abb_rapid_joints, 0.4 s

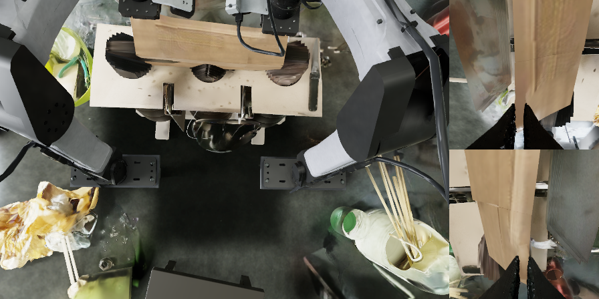R joints 19 98 83 -72 0 -69, 304 -128 585, 4 1 -100, 100 -6 4, 9. L joints -20 101 90 -75 -4 73, 322 127 599, 7 4 -100, -100 5 -7, 9. Camera -9 -17 1144, 9 -3 -100, 1 -100 3
T_ROB_R: MoveAbsJ [18.5,98.1,82.9,-72.2,0.4,-68.6], vmax, fine, tool0;
T_ROB_R: g_MoveTo 8.6;
T_ROB_L: MoveAbsJ [-20.0,101.3,90.3,-75.4,-3.7,72.6], vmax, fine, tool0;
T_ROB_L: g_MoveTo 8.6;

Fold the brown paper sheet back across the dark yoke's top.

T_ROB_R: MoveAbsJ [18.5,98.0,83.0,-72.5,0.4,-68.6], vmax, fine, tool0;
T_ROB_R: g_MoveTo 0.0;
T_ROB_L: MoveAbsJ [-19.9,101.8,90.4,-75.4,-3.5,72.7], vmax, fine, tool0;
T_ROB_L: g_MoveTo 0.0;
